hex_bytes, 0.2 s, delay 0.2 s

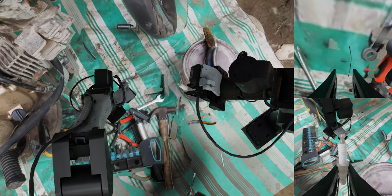R 118 590 141, -76 64 12, 16 0 99, 16. L -129 839 119, 0 100 0, 70 1 -71, 29. Camera 862, 0 98 20, 100 0 0

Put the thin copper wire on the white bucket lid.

7FD8057FC800800800FFF7FF7FD83E806805800B71
